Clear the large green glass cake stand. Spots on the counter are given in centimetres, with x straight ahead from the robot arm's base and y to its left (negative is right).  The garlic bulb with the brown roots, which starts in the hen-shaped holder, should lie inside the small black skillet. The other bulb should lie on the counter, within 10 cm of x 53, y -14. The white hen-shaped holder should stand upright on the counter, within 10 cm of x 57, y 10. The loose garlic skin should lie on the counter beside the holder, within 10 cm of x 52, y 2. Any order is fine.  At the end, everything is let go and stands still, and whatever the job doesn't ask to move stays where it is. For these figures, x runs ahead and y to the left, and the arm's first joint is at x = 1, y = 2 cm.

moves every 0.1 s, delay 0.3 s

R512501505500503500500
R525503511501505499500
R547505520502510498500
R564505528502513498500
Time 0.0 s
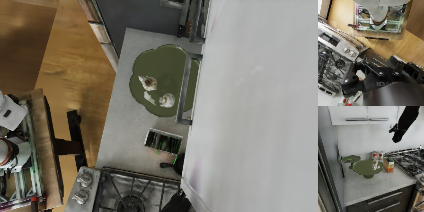C579 R390707267492598483468514594088e284651236

R578506534503516499500
R586506538503518500500
R590507540504519500500
R591507541504519500500
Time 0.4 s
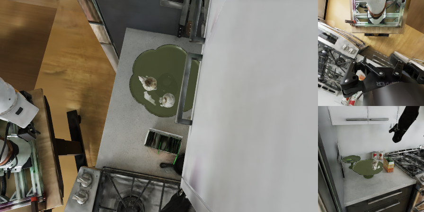C579 R401709271494599485475513596088e292646239

R591506542504519500500
R591506542504519499500
R591505542505519499500
R592506541504519499500
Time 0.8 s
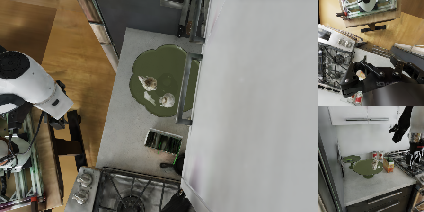C579 R424712281494599488492511599088e314638247

R592506539504519498500
R594507538503519498500
R595508537503519498500
R595508537502519497500
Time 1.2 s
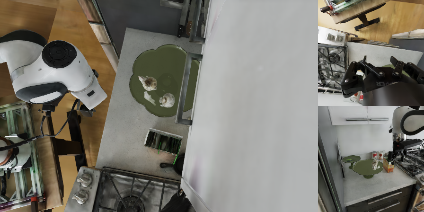C579 R448715293494600494510506599088e339637252

R589508534502517498500
R581508533502516498500
R562505526501513500500
R547502519500511500500
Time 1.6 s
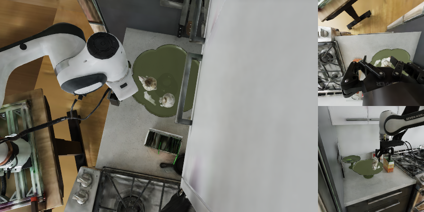C579 R473718304497600499527502596088e363644256

R530498510499507501500
R517495504498505500500
R509493500498503500500
R504493498498502500500
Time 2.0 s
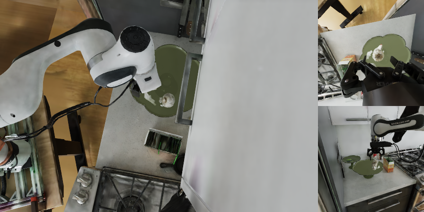C579 R490722312498600502538499593088e380655261

R502494497498502501500
R501496497498502501500
R501497497
R502499498
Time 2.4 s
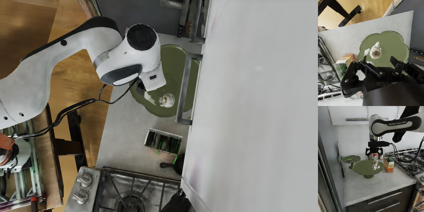C579 R493721313499600503539498592088e383658262

hold
hold
hold
hold
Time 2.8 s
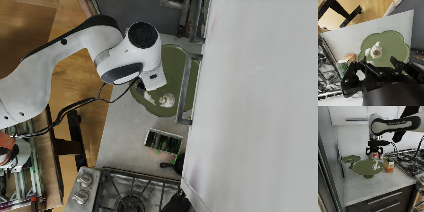C579 R493720313498600501541500591088e384659263

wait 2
R498509500
R497519499499501500500
R497527499
R498532500
R500531500
